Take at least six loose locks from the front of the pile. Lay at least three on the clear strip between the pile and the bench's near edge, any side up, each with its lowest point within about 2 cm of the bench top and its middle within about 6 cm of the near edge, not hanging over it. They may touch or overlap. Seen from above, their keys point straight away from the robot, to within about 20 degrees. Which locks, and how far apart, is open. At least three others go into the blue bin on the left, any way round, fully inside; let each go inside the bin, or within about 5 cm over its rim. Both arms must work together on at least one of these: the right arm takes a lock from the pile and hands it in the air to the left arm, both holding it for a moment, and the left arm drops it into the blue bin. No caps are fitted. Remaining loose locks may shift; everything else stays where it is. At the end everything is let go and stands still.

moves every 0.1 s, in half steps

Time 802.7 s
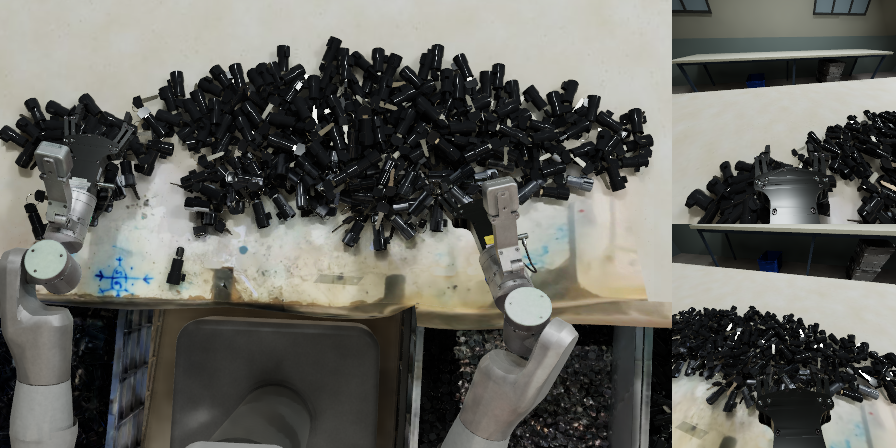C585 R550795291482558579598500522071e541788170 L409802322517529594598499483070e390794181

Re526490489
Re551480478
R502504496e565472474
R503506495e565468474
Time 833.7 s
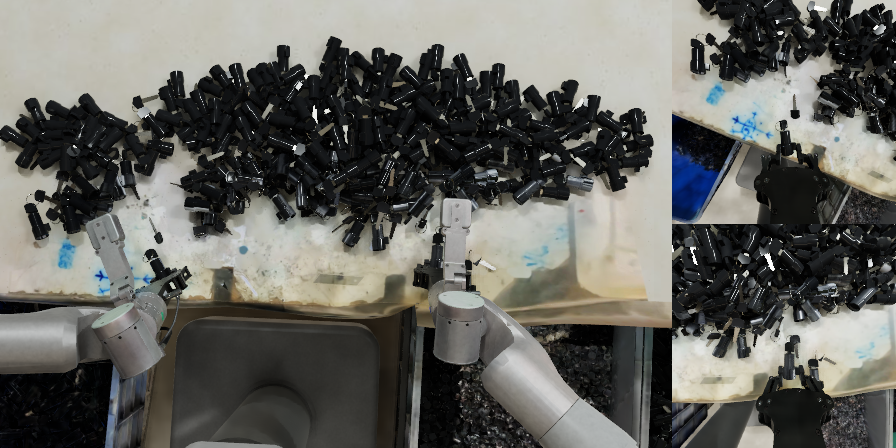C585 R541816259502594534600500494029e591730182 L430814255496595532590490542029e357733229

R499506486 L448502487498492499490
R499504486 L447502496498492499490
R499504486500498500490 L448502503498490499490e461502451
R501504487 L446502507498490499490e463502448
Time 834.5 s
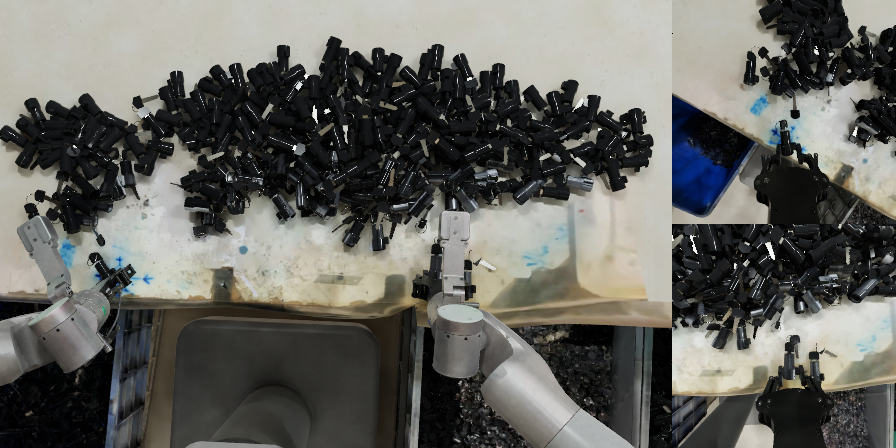C585 R540816255502594535600500495029e592728180 L408815255492595529584491553029e342731210

R500504488 L444500501501492498490
R501504487500498500490 L444502499499492497490
R500504488 L441502495498492499490
R501504487 L441502495500492500490
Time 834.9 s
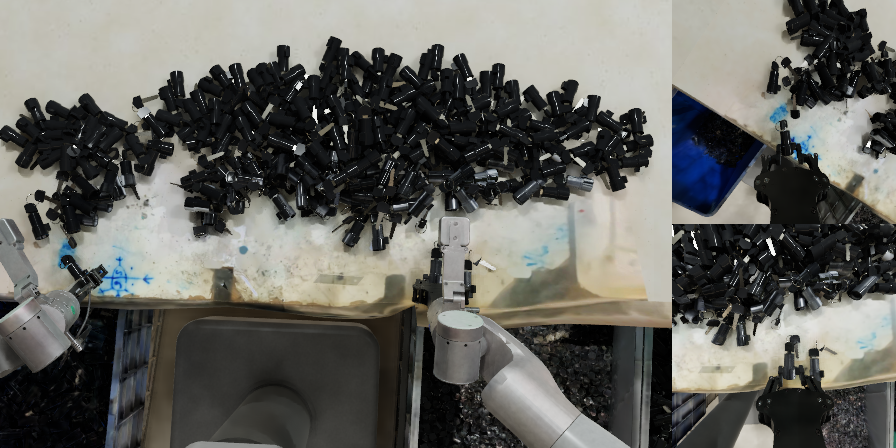C585 R540817253502594535600500495029e592726179 L397815254492596528582490557029e337728198

R499504486 L442502493500492500490
R499506486 L442502489500492500490
R499508486497498501490 L443502487500492500490
R500508488 L444502485497492501490
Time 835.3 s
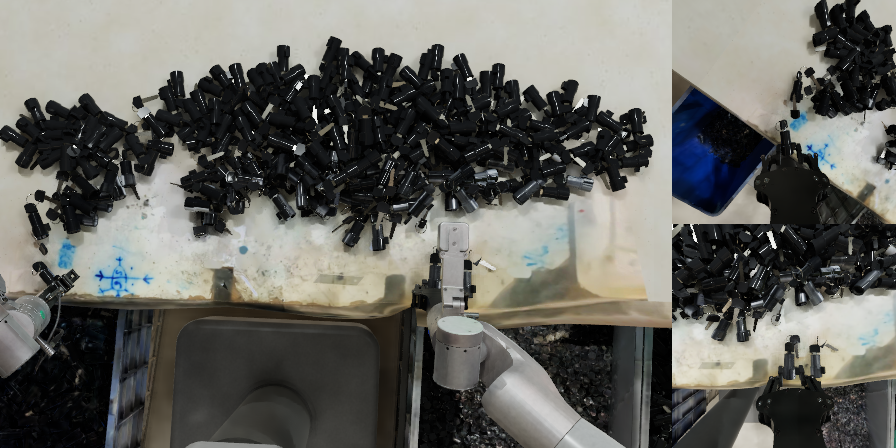C585 R540817251501594535600500496029e592725178 L386816252491596527579491561029e335726186

R501506489 L446502482497492501490
R499508490 L447502480500492500490
R499508490 L446502477500492500490
R499510490 L447504471498492499490
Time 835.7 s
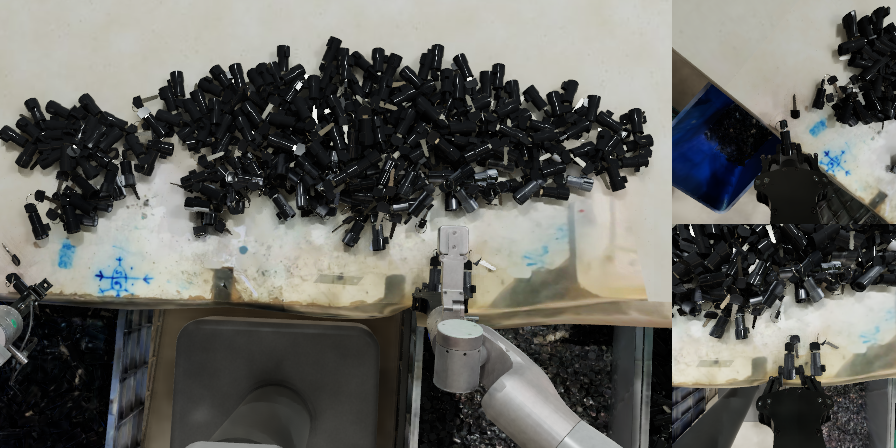C585 R540818250501594534600500496029e592725177 L375816247489596525575491565029e334723175

R499510490 L447502471498492499490
R498510492 L448502467498492499490
R499508493 L449502468500492500490e509472450
R498508495 L450506461499490502490e511470451
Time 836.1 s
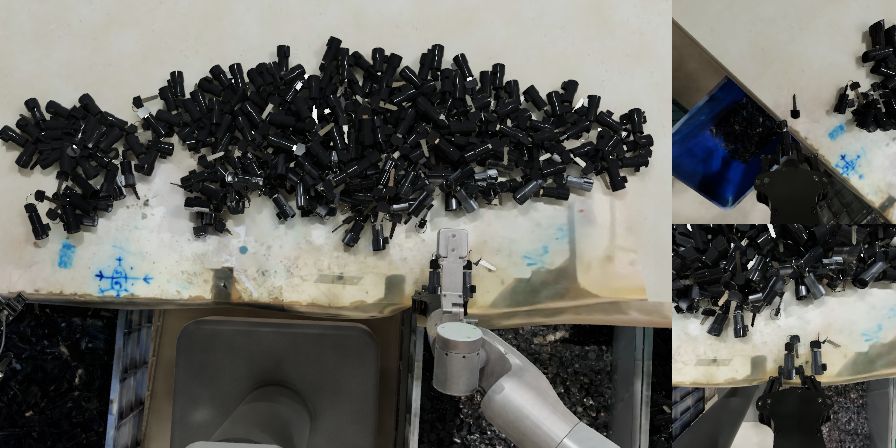C585 R540819249501594534600500496029e592725177 L365816241489596524571491570029e336719164

R498510495 L450508454497490501490
R498508495 L463524450498492499490
R497508496 L471540445499494502490
R498508499 L483536456
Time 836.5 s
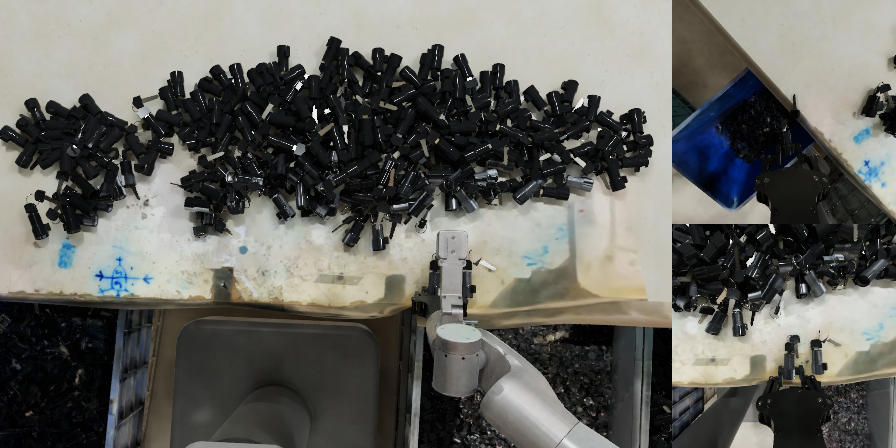C585 R540820249501594534600500496029e592725177 L358821232487596523568492573029e338715157

R498508499 L497544464
R499506497 L504558472500498500490
R497506496 L507568467
R499506497 L506570472500502500490
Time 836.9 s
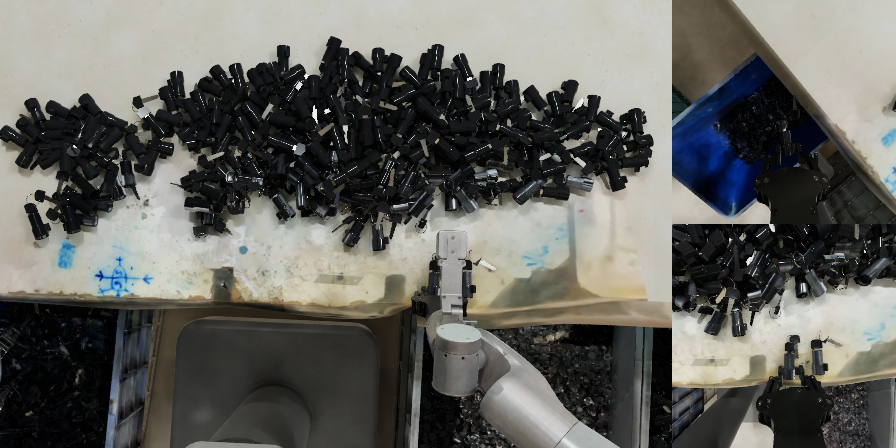C585 R540821249501594534600500496029e592726177 L359832227486596524567491574029e337716161

R499506497 L506572473
R498506499 L503552479
R498506499 L503548481
R498504499 L501558485502502501490
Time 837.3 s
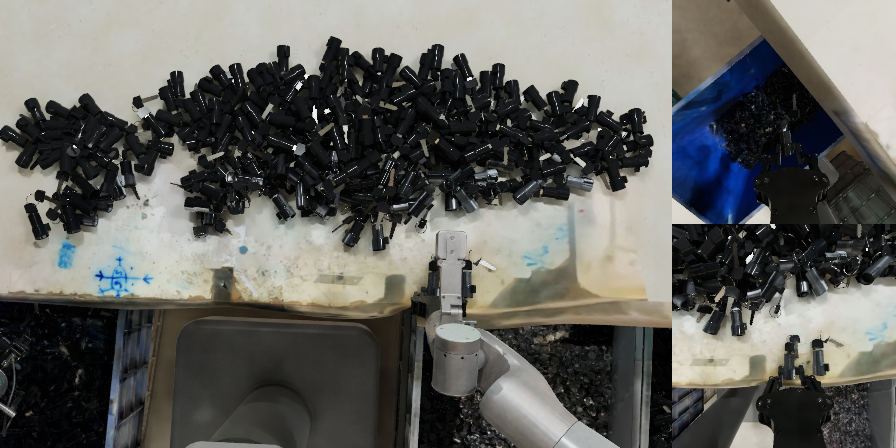C585 R540822248501594534600500496029e592726178 L359843223486596525567490574029e335719169

L504564480
R501502498 L503558479499504502490
R501504498 L503552481
L503550481
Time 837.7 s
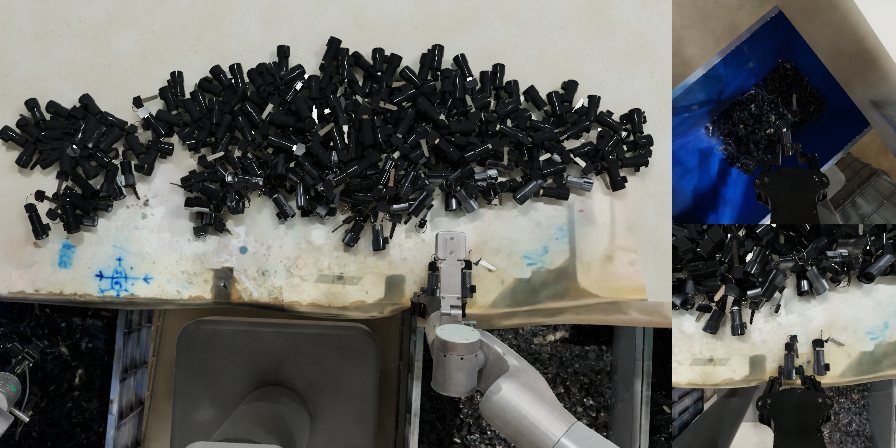C585 R540822248501594534600500496029e592726178 L360854220486596526568491573029e334724179

L504548484500502500490
L503544486
L501528489
L502522492
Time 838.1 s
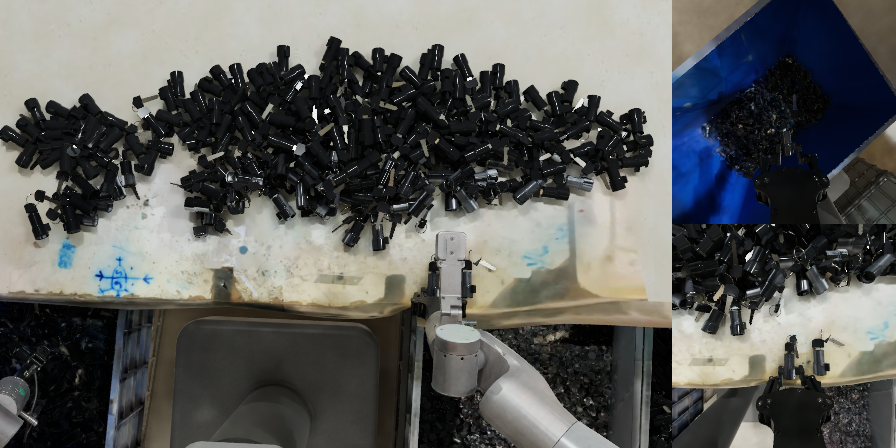C585 R540822248501594534600500496029e592726178 L360861218486596526568490573029e335729186

L501524494502502501490
L502524492
L502520492
L503516495e502516501
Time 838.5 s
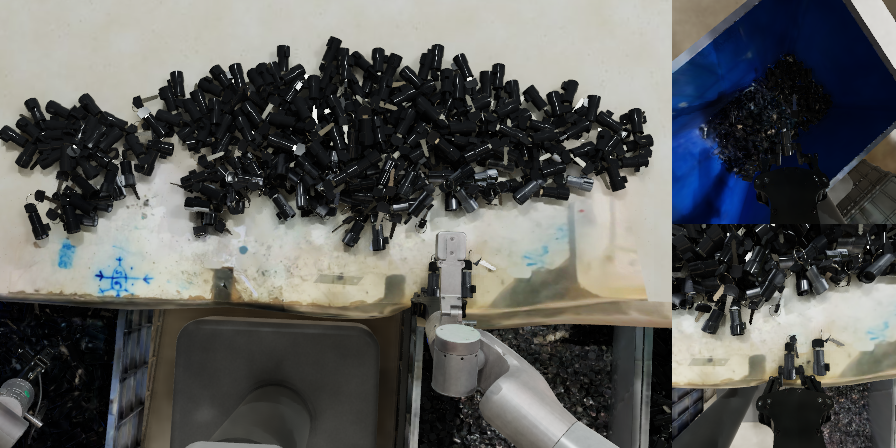C585 R540822248501594534600500496029e592726178 L360865217485595527568490572029e335732189

L502516496e502516496
L501516494
L501516494
L503514499
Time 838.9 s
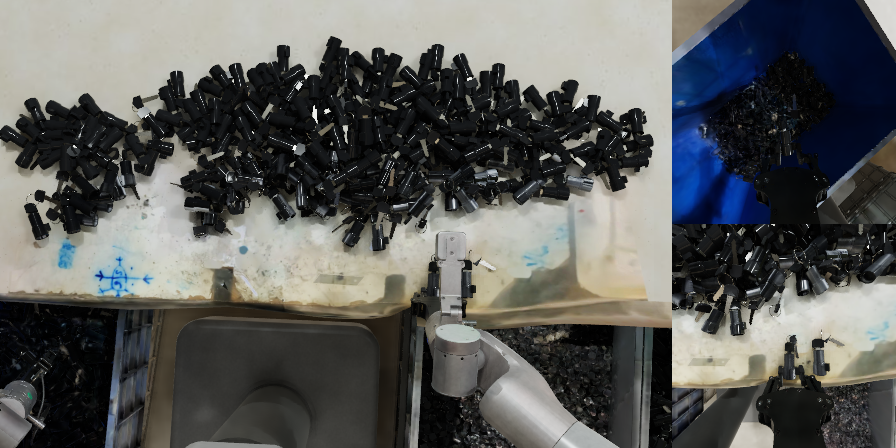C585 R540822248501594534600500496029e592726178 L360868215485595526568491572029e336734189

L502508501
hold
hold
hold
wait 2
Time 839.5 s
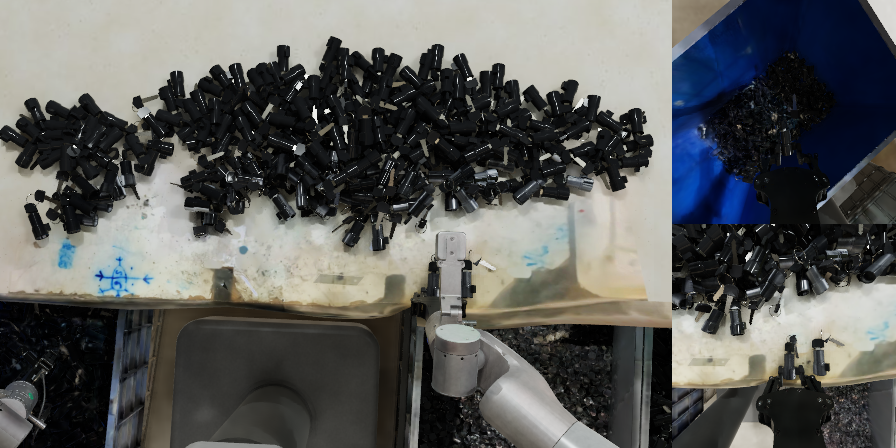C585 R540822248501594534600500496029e592726178 L360868215485595526569491572029e336735190

R500500500500498500514 L501500503502500501515
R500500500500498500512 L501500503502500501515
R502500501501500498509 L502500501500502500512
hold
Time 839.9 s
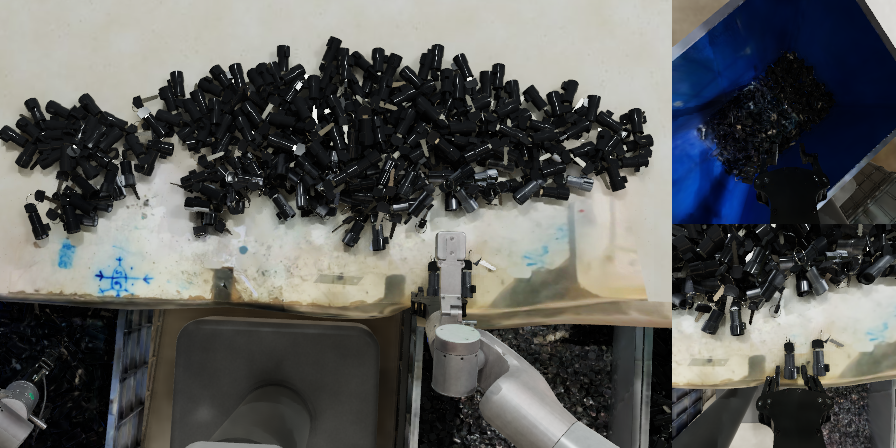C585 R540822248501594534600500497039e592726178 L360868215485595527569490572042e336735190

hold
hold
hold
R498488499 L503488504502504496500
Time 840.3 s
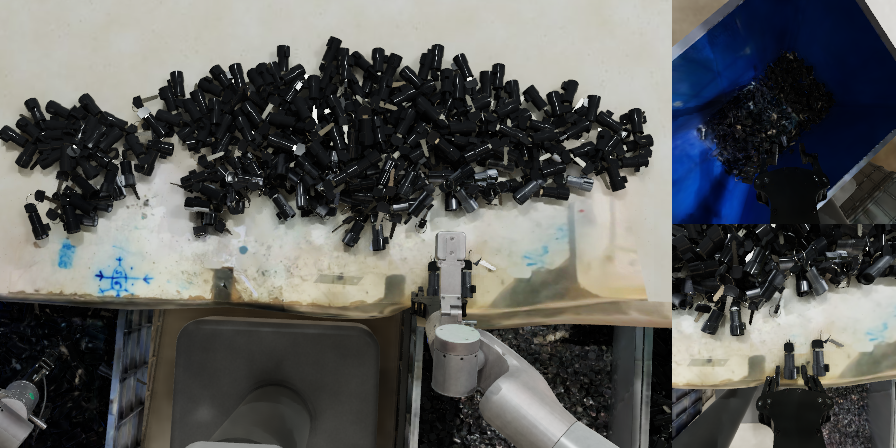C585 R540822248501594534600500497039e592726178 L361868216486595527570490571042e336734189

R498478499500498500500 L508476507503506495500
R502470505 L511462509505508491500
R506470510500498500500 L517456511505512487500
R498468517502496501500 L514452512507514488500
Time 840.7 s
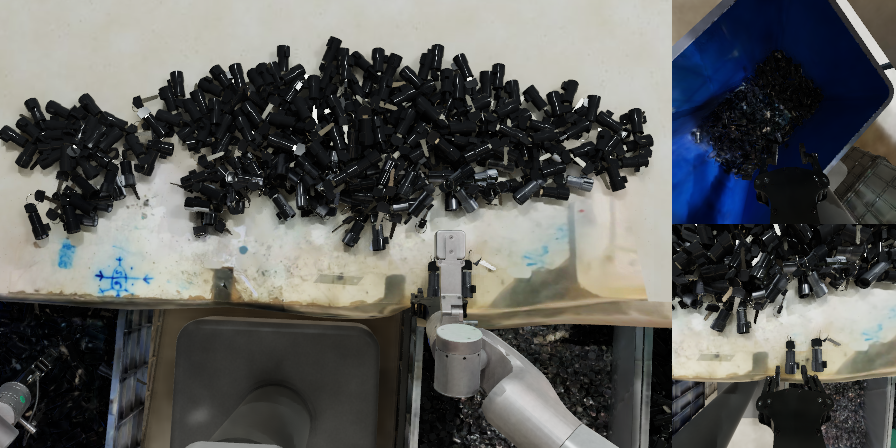C585 R539817248500594533600500499039e592724177 L363861217495595531574483565042e334727183

R489468524 L515450515507512488500
R478478524503496499500 L516450513507512488500
R469486524 L515448515507514488500
R468492521 L516446513507514488500
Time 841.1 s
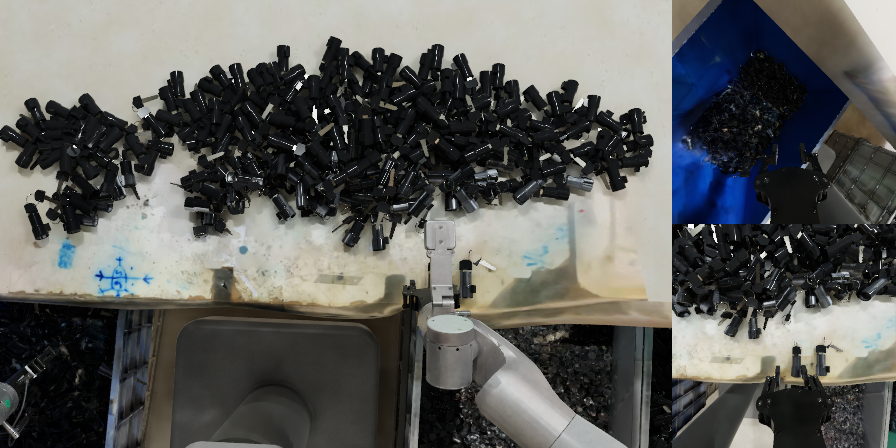C585 R535814252500594534600500501039e592728180 L367851220507594535579473556042e334719174

R471496520502498501500 L515444518507514488500
R471496523500496500500 L518440517508514486500
R471496523 L519436520509516484500
R471494528502498501500 L519434520509518484500e515454469
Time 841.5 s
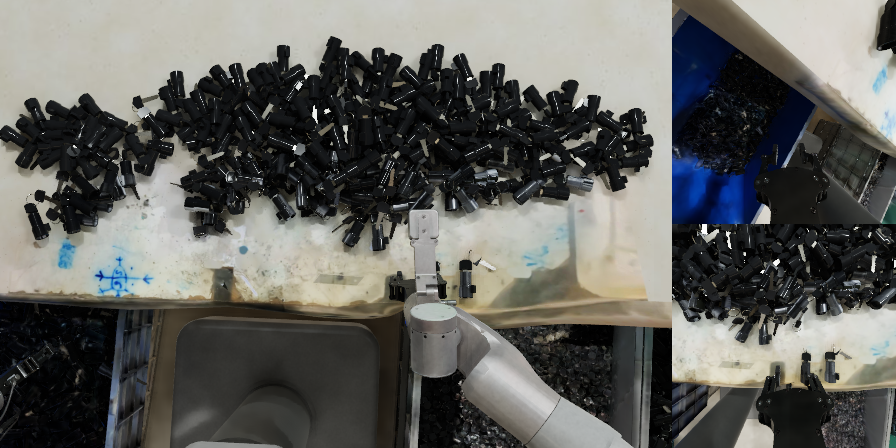C585 R530814256500594533600499503039e590734185 L371839223522590538581462544042e336711165

R470496525 L520430522509518484500e514456474
R481496517 L511456509505512491500
R481496517502498501500 L511456509505512491500
R480498519502496501500 L520446509506516485500
